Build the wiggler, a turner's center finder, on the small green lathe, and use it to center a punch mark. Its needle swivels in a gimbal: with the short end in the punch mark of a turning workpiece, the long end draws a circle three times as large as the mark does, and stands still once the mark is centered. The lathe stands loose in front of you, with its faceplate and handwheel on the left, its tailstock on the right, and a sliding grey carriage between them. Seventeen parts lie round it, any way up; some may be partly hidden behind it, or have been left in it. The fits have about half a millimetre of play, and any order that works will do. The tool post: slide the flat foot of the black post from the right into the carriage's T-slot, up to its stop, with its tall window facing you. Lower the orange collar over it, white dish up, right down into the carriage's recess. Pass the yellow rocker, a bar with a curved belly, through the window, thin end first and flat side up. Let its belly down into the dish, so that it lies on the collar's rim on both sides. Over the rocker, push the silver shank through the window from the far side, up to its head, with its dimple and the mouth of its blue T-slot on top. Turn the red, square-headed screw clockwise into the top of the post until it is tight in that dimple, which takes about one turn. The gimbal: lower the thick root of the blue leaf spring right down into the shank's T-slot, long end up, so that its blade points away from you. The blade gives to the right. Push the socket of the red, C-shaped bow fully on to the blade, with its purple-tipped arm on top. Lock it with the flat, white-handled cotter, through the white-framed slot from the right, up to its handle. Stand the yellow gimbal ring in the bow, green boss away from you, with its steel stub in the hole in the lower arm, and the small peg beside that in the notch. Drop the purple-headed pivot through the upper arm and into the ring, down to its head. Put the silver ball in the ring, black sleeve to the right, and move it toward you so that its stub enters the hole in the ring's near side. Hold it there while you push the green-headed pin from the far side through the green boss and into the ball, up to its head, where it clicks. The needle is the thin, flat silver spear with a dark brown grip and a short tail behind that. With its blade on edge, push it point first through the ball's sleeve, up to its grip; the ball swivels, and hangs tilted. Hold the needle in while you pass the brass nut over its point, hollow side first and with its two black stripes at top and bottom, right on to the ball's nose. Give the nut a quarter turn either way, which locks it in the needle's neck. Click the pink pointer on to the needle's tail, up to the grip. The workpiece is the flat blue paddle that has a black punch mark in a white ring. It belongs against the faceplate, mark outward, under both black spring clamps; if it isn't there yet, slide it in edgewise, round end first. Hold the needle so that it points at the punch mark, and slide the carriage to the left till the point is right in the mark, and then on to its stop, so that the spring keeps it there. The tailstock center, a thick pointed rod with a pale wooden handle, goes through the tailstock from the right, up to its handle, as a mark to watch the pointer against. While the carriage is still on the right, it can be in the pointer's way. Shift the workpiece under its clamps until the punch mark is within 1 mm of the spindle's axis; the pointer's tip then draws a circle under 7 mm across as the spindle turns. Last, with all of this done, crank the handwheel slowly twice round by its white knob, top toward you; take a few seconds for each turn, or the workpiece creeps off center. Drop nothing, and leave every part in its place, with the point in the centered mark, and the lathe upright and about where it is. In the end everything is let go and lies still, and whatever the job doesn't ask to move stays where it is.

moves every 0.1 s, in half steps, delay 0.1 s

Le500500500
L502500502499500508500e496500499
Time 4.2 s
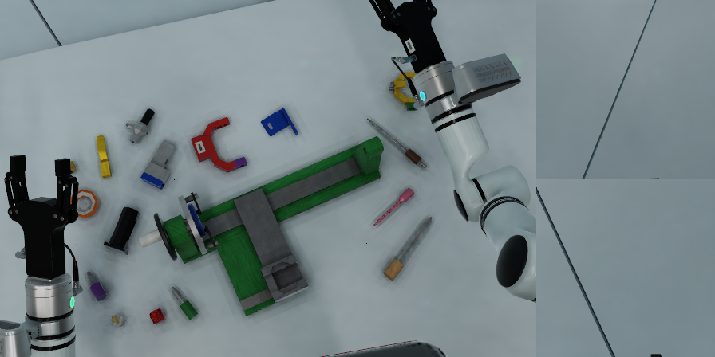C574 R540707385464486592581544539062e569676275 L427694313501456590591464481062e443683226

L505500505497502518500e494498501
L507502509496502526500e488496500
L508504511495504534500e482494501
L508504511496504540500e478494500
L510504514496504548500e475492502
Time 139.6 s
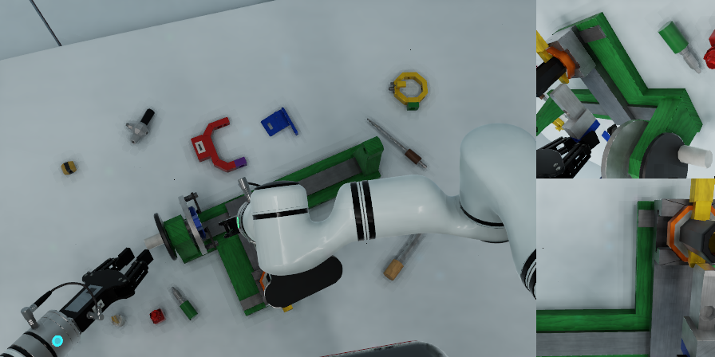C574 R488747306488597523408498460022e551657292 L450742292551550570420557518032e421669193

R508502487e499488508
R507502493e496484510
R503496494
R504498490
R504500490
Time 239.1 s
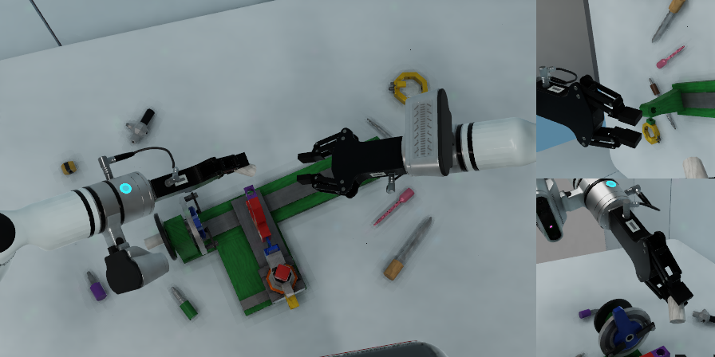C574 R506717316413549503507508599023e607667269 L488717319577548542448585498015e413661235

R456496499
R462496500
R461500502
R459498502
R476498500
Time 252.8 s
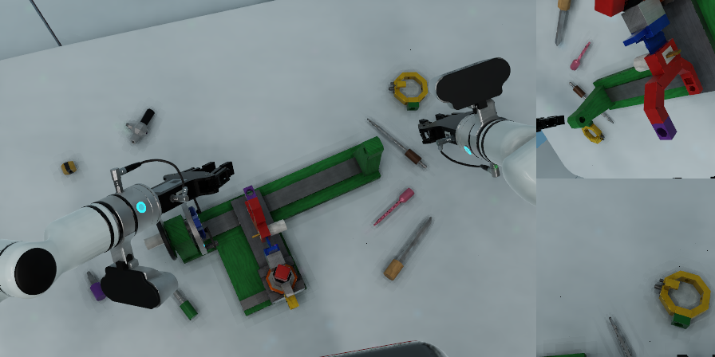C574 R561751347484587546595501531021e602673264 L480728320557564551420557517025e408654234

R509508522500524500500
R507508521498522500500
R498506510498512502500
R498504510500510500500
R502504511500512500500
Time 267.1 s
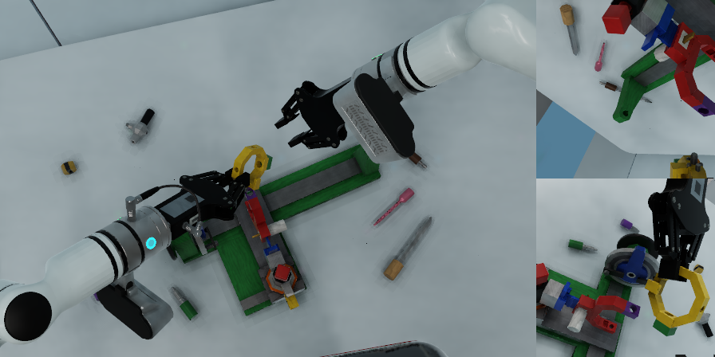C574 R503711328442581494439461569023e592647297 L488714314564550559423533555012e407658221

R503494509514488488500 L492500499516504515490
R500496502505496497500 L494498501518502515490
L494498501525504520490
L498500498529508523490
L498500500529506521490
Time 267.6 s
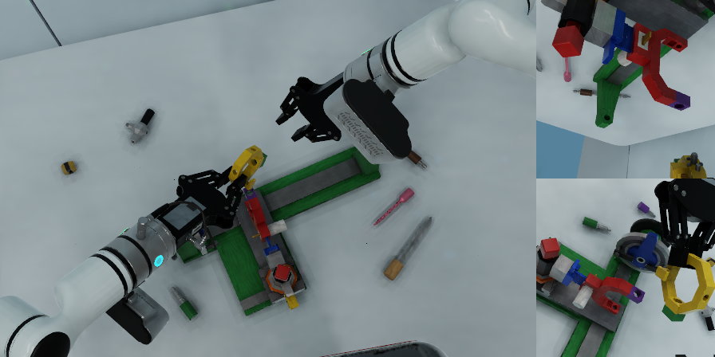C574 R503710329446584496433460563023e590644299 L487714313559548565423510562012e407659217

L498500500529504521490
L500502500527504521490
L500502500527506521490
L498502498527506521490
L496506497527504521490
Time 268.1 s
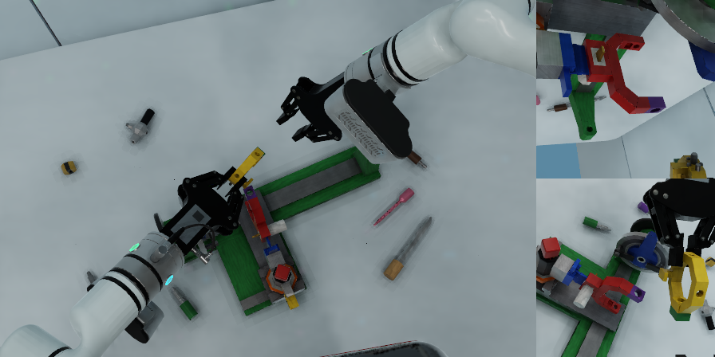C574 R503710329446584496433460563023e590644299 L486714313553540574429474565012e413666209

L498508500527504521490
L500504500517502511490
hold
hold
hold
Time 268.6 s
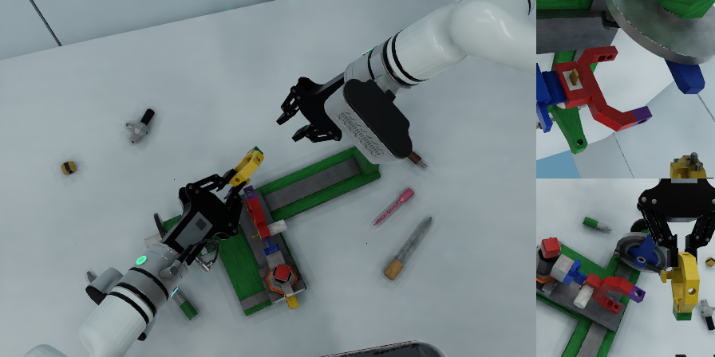C574 R503710329446584496433460563023e590644299 L486715313551536578433460562012e415668205

hold
R481514491
R462528482
R467522480
R468518483502498500500
R470522487
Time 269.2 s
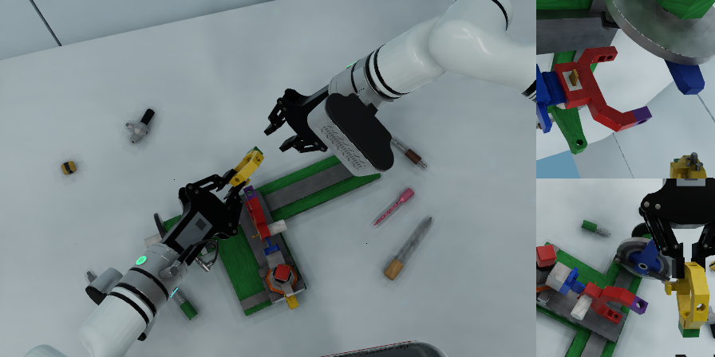C574 R499714326446584496433461563023e587646299 L486715313551536578433460562012e415668205

R468522483
R479512491
R485512494
R484514497
R485516495
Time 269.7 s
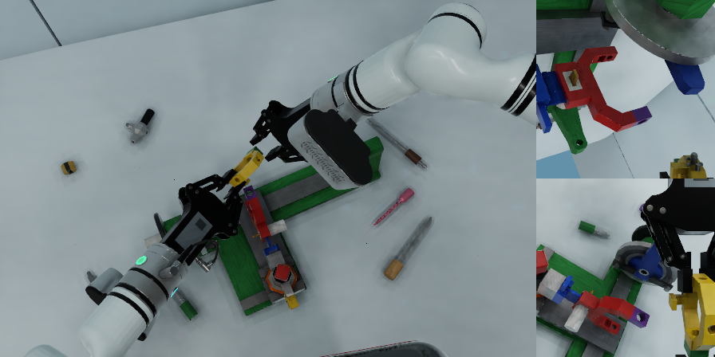C574 R494718324446584497433460563023e584649299 L486715313551536578433460562012e415668205

R486512496
R488512496
R488512498
R488512498
R490510498
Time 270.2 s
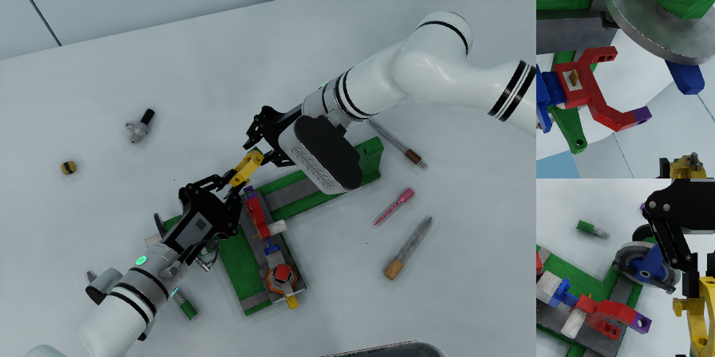C574 R492721324446584496433460563023e582650299 L486715313551536578433460562012e415668205

R492506497
R496504497
R496502499500498502477
R496502499500498502477
R498500500500500500487
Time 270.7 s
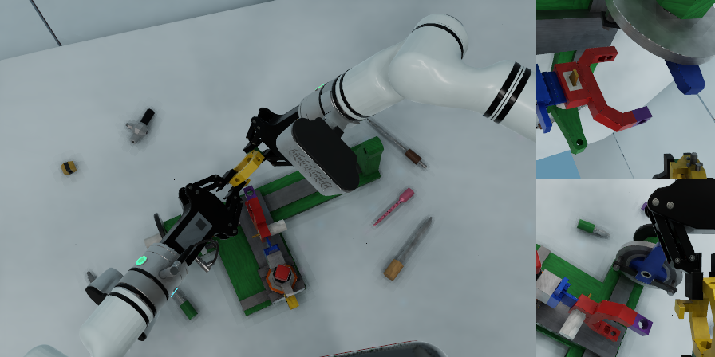C574 R491722324446584496433460562014e581651298 L486715313551536578433460562012e415668205

R498500500500502500487
R498500500500500500487
hold
hold
hold
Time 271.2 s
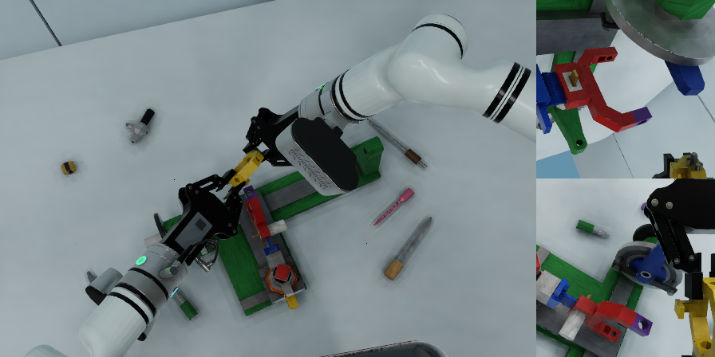C574 R491722324446584496433460562014e581651298 L486715313551536578433460562012e415668205

hold
L500500500500500500514
L500500500500500500511
L500500500500500500508
hold
hold
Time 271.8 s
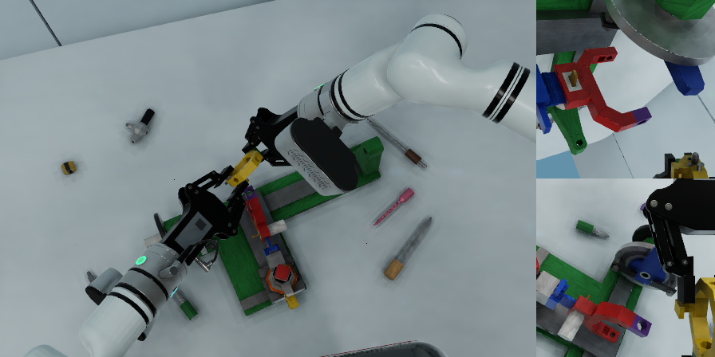C574 R491722324446584496433460562014e581651298 L486715313551536578433460562022e414666204

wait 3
L487490478
L472480457
L451486454499494494500
L444492459498488488500
R517506495509488495490 L441498474499480482500
R536512492519474493490 L441504487502474476500
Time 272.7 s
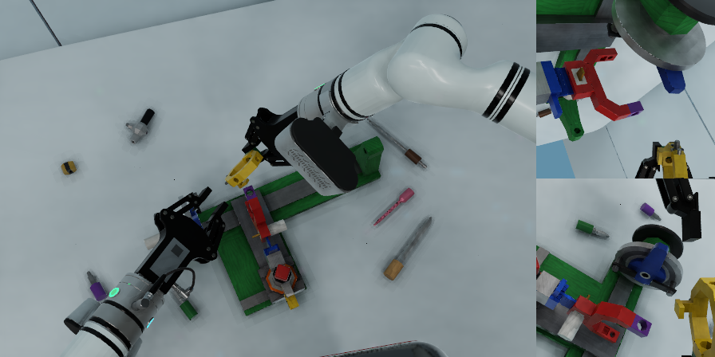C574 R491723323447585496430459558014e582651298 L477710304548530582425466557022e410660197

R546514493522472491490 L443506491502474472500
R547512495522474489490 L445504491500474472500
R539512496522472489490 L446500493502474472500
R533514497522470491490 L449502492502474472500
R522514500522470491490 L470502495501484484500
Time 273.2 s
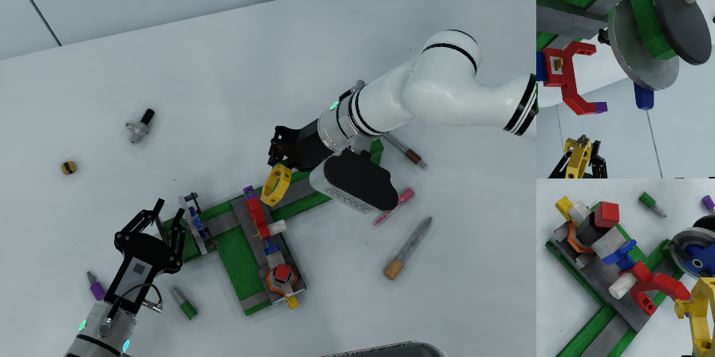C574 R500726321454589500415456531014e586649298 L464711302535519592409485538022e412659192

R514514502524472492490 L490502498499496496500
R499514506524472492490
R489514506524470492490
R471514505524470492490
R461516506522470491490
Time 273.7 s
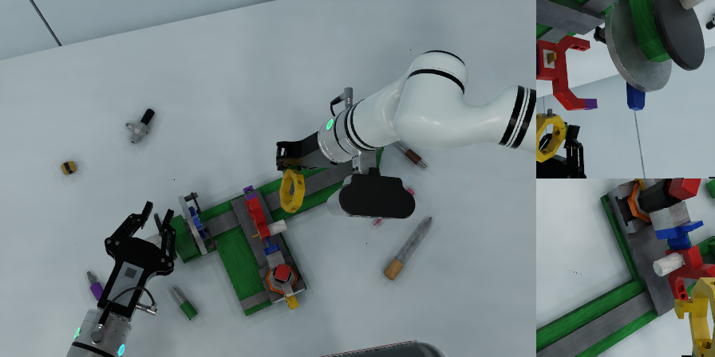C574 R502731322462592507408462497014e585649298 L462711302532517593407489535022e413660191

R452518507521470493490
R452520509521470493490
R467512503513482496490
R472514500506492499490
R476522498506494499490
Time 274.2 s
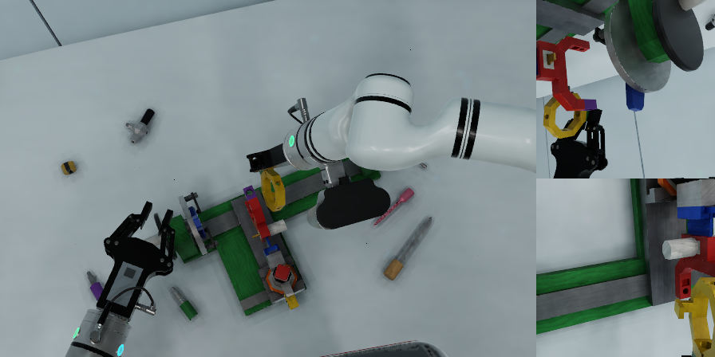C574 R493736324465593514409470471014e574650300 L461711302532517593407489535022e413660191

R476522496504494499490
R478516497502494498490
R484512499502494500490
R486510498502496500490
R490510498502498500490
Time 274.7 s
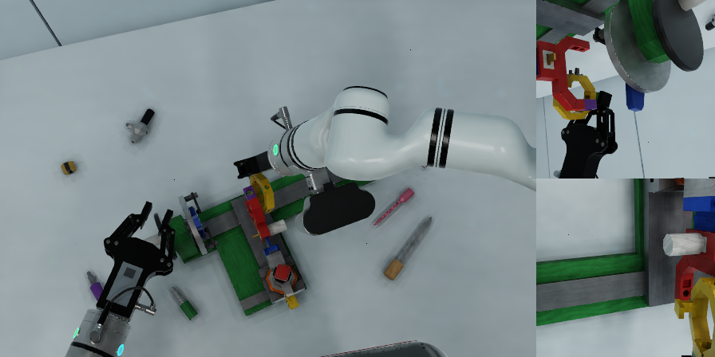C574 R489740323466593516410472466014e569651299 L461711302532517593407489535022e413660191

R488508498502498500490
R488508500502498500490
R488508498502496498490
R490506498
R494502499
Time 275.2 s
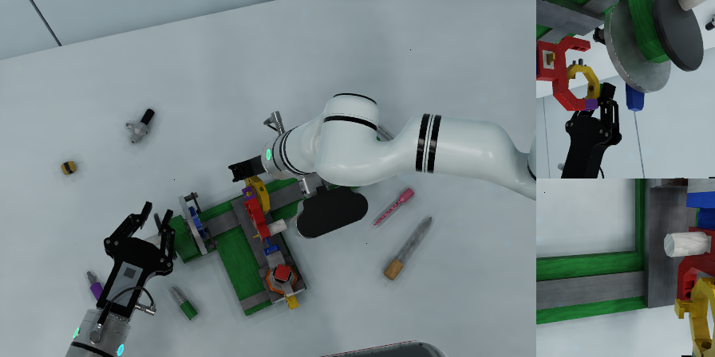C574 R487742323466593516411474463014e567652298 L461711302532517593407489535022e413660191

hold
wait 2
R496504499500498500490
R494508499500494500490
R494510499500496498490
R496510499
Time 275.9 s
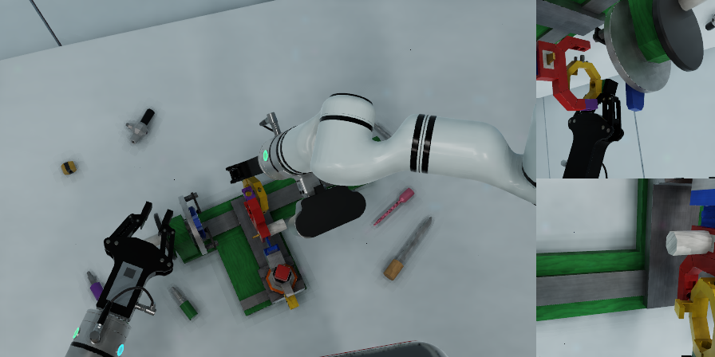C574 R486744324466593516412475461014e565653298 L461711302532517593407489535022e413660191

R496506497
R498506500
R500506500
R500506500
hold
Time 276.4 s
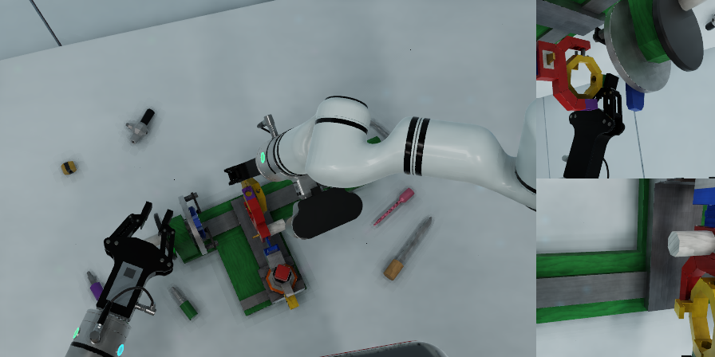C574 R486745323467593516411475461014e564653298 L461711302532517593407489535022e413660191

hold
hold
hold
R496500497506500485490
R494500497512500474490
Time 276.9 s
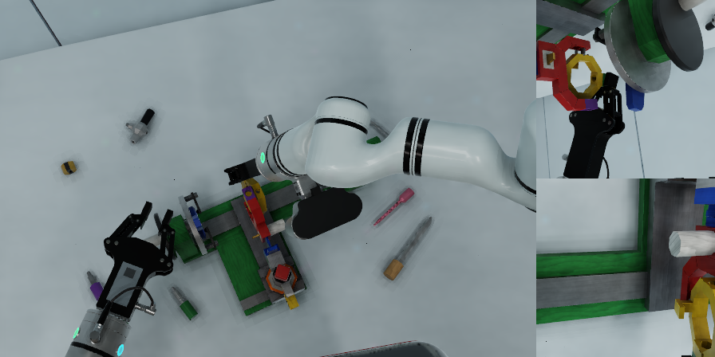C574 R487746324469594517411477462015e562653297 L461711302532518593407489535022e413660191

R483494491515498470490
R487496492513498470490
R487496494507498483490
R493496495503498494490
hold
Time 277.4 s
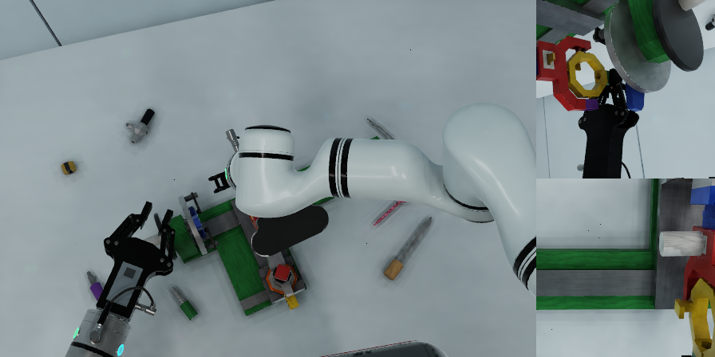C574 R484745323488596525408499460015e545649295 L461711302532517593407489535022e413660191

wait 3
R500498500
R498496500
R498498500
R498502500
R500504500
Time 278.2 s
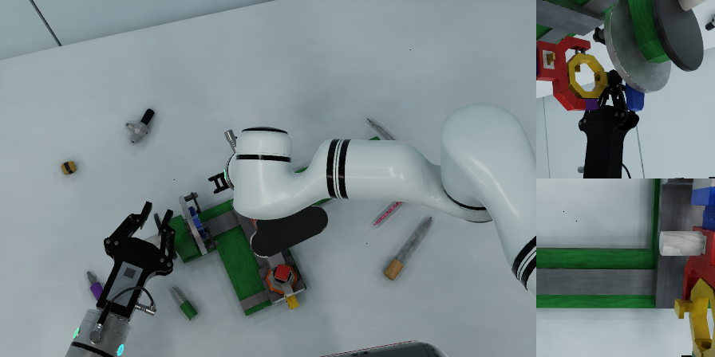C574 R485745323489596526408500460015e545649294 L461711302532518593407489535022e413660191

R498506500
R498506500
R500506500e494492501
R500506500e493490503
R498502500
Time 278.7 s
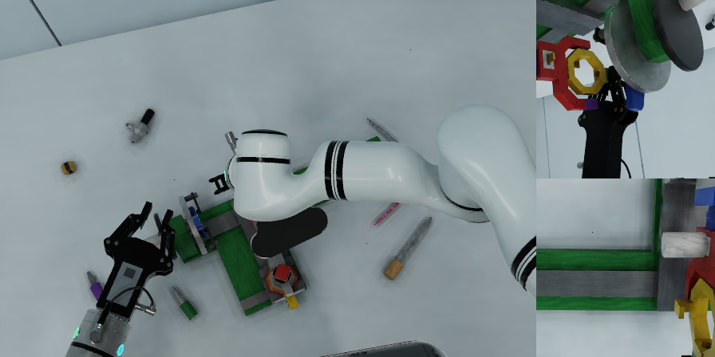C574 R485746323489596526408500460015e544649294 L461711302532518593407489535022e413660191

hold
hold
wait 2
R500502500500498500514 L495508495496504514505
R500502500500498500511 L487518490492510527505
R500500500500500500508 L480524487489512533500
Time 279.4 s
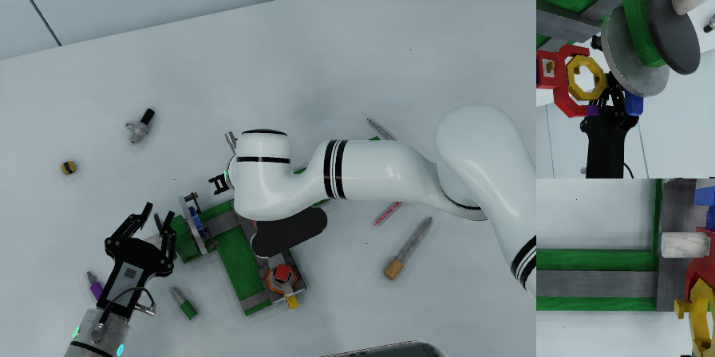C574 R484747323489596526409500460020e544648295 L461712301534521592409483537024e412658191

L482526485486512534500
R503476494 L482524485487512532500
R506450487 L482524485487512530500
R508432489 L484522487487512528500
R509428491 L486520488490510527500
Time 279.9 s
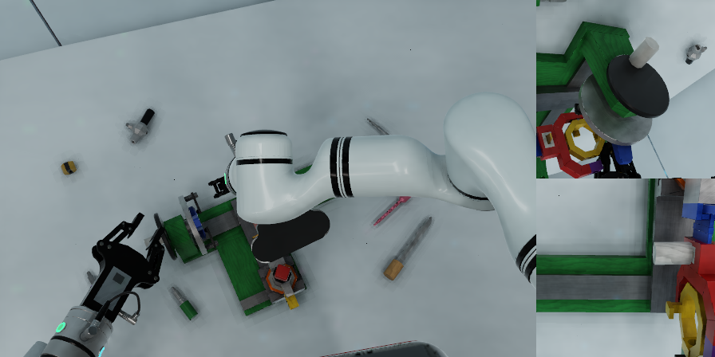C574 R485741320489596525408500460024e546645297 L457718298535541584422463550026e409652188

R507438493 L487516490493508521500
R504466501 L489518490491510521500
R503488505 L487520490487514528500
R502498502 L484522487487516530500
L486522486487518528500
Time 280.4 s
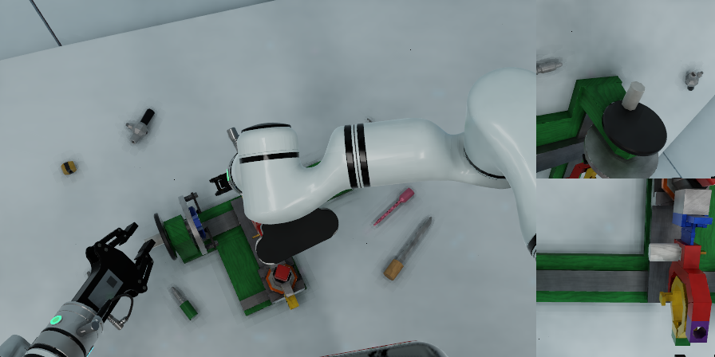C574 R486731318489596525408500460024e548640300 L453724295531557576438452562026e409652187

L484522487487520530500
L483520491489520531500
L483522489489520531500
L483520489487520528500
L483520491487522528500
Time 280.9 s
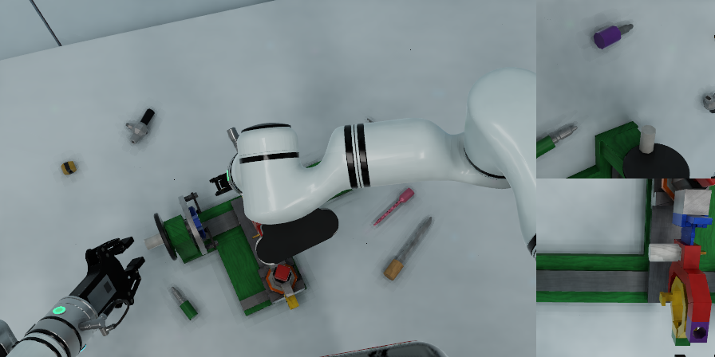C574 R486731318489596526408500460024e548640300 L449731291525575561466448578026e405650195

L483520491487524528500
L483520491486524526500
L483520491486524526500
L483520491486524524500
L485520492484524524500
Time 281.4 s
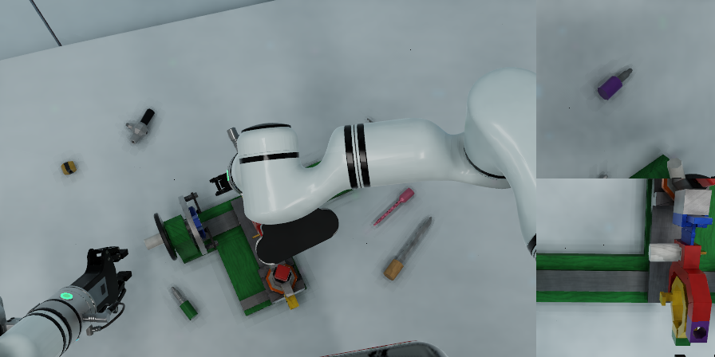C574 R486731318489596526408500460024e548640300 L445736287518586547493454588026e401648207

L483520491484524524500
L485520492484526522500
L483520491483526520500
L485518494483526520500
L485518494483526520500
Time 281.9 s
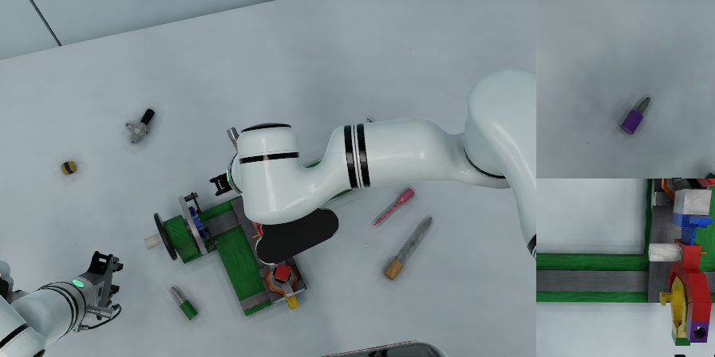C574 R486731318489596526408500460024e548640300 L440742284509595529522470593026e400645223

L489520492483526520500
L498510498490516511500
L500510498493514507500
L493514493488516510500
L497514493488516510500
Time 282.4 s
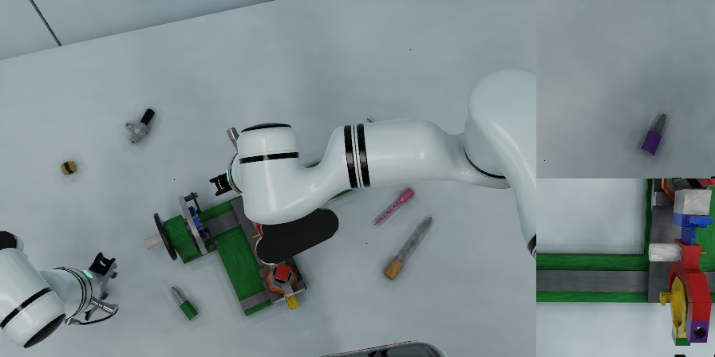C574 R486731318489596526408500460024e548640300 L437746281499599516541486590026e402643234

L504506499495510505500
L503506496495508503500
L497508495493510507500
L497510495493510507500
L501510496493512507500
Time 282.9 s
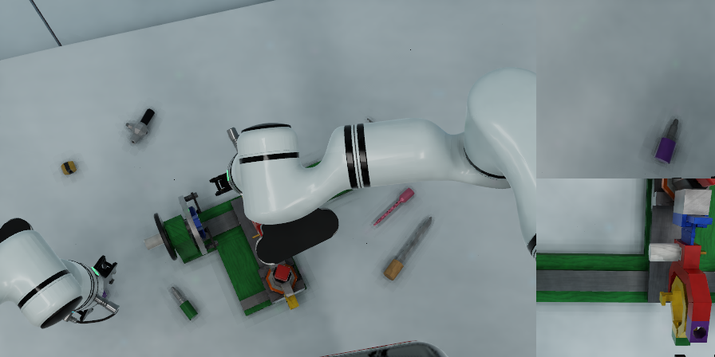C574 R486731318489596526408500460024e548640300 L435748280493599509551495586026e405644240

L499510496493510507500
L504506499495506503500
L504502499
L504502499
hold
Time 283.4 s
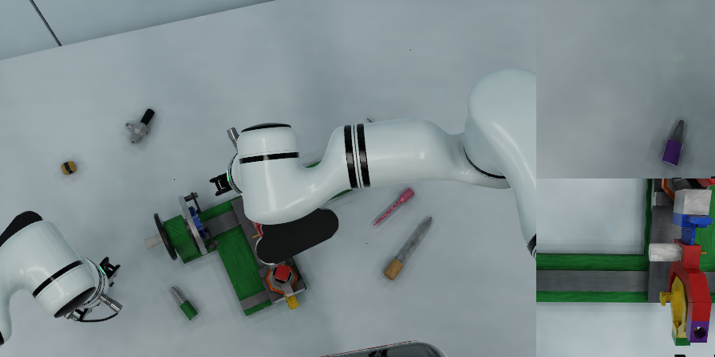C574 R486731318489596526408500460024e550640300 L435750280490599506555500584026e407645242

hold
R501496508495510507500 L506504491505512505500
R504494515489522517500 L507506483512522512500
R507496519487526520500 L508508475516526515500
R509498518485526520500 L508508477516526515500
R507498517484526522500 L508508475514526514500
R507498519484526522500 L510506477514526514500
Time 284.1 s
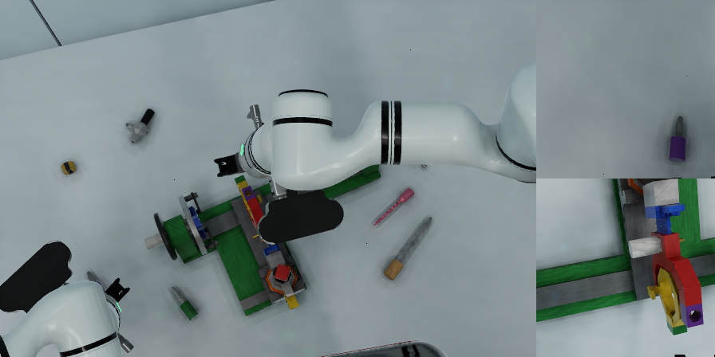C574 R486729322477596518404480481024e558642302 L436751274480595522572499569026e408651238

R509498520485526520500 L510508475516524515500
R507496519487528520500 L512508476516524515500e513556441
R507496517487528520500 L511506483507514507500e509544443
R508496515485526520500 L508504489
R507498517485526520500
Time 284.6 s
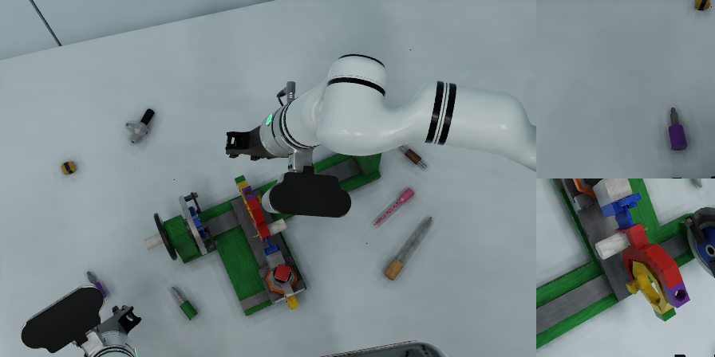C574 R488728327463592513408462507024e570646301 L437753270476591534582501557026e410660229

R507498519487526520500 Le502512474
R507498517487526520500 Le503516466
R507496517484526522500 L503502496
R505500509490516513500
R506502511492514509500
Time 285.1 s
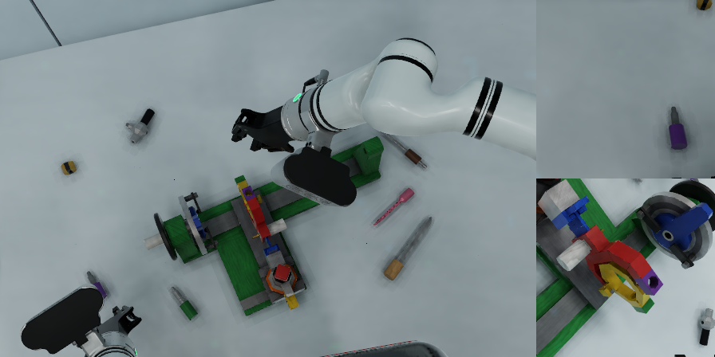C574 R489727331451586512419450530024e579651299 L437753270476591534582501557026e410662226

R502498511492516513500 Le505512470
R504498511492518513500 Le505514468
R507500509492516513500 L499502496
R502496511492516515500
R504498513490516513500
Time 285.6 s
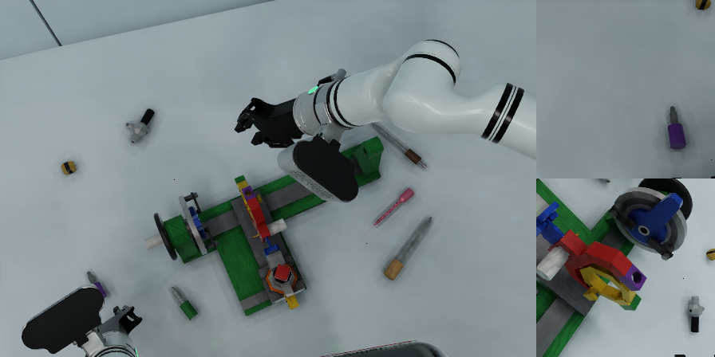C574 R489726333443581513430444545024e583654296 L437753270476591534582500557026e411663223

R503500509492510509500
R502502502497504504500 Le503508480
Le503508482
hold
hold
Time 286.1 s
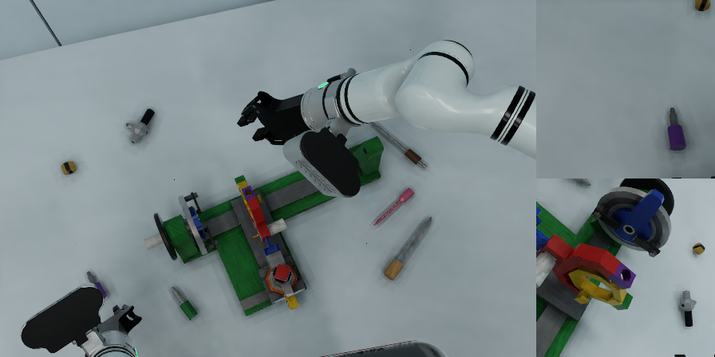C574 R490725334441580514434443549024e585655295 L437753270476591534582500557026e411664221

hold
L487516518
L477530533498502498500
L484520524
L482516523498502500500
L484522524
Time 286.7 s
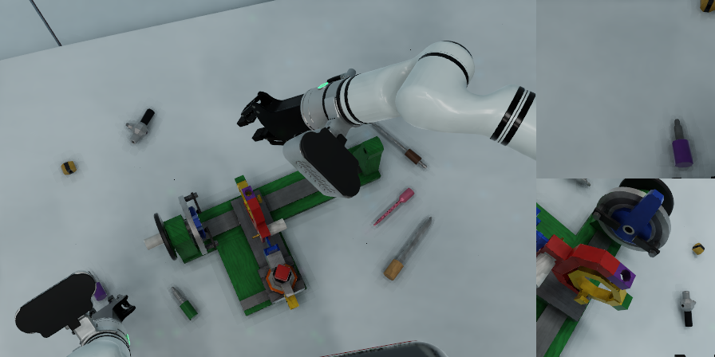C574 R489726334441579514435443549024e585655295 L434757275477592533583500556026e411663223

L479518527498500498500
L490510515
L490510511
L492516509
L496514510
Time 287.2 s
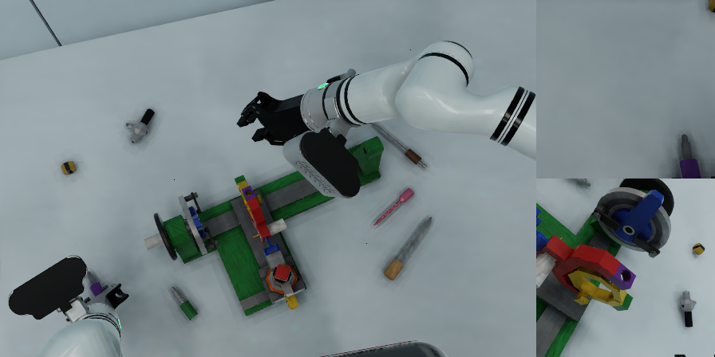C574 R489726334441579514435443549024e585655295 L430762279478592532583500556026e410662225

L501510506
L501510504
L499512504
L499512504
L499512504
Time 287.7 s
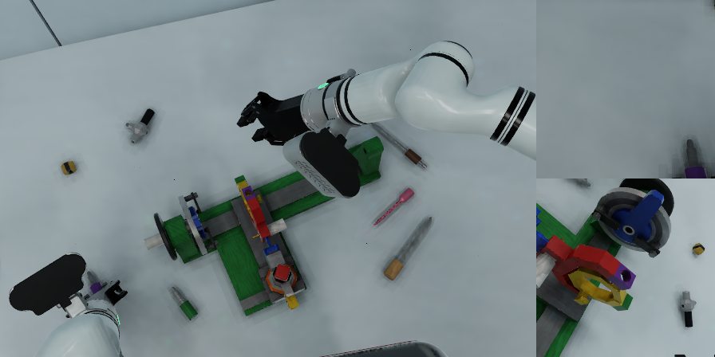C574 R489726334441579514435443549024e585655295 L430765280478592532583500556026e411662226

L501508504
L504502503
hold
L502500502500502500474
L502500502500502500474
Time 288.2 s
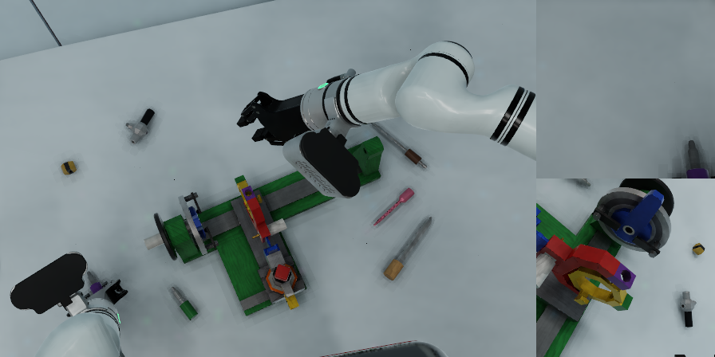C574 R489726334441579514435443549024e585655295 L430766281478592532583500556017e412663226

L500500500500502500484
L500500500500502500484
L500500500500500500484
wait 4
L500472498
L504446499500498498490
